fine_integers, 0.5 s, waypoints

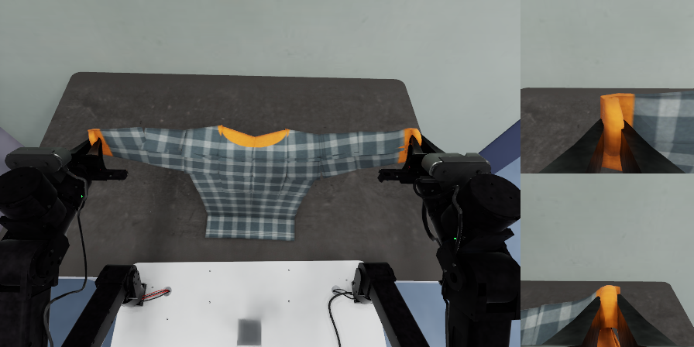R 199 -308 414, 99 -1 -15, -2 -100 -1, 12. L 226 294 370, 98 -3 -21, -4 -100 -1, 11. Camera -98 -17 832, 49 -2 -87, -1 -100 1
19921,-30781,41365,23769,-251,20453,1160,22639,29386,37042,24276,-514,19688,1144

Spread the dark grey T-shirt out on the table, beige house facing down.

25515,-30406,36340,24622,24,19760,0,27811,29474,32428,25890,-402,17612,0
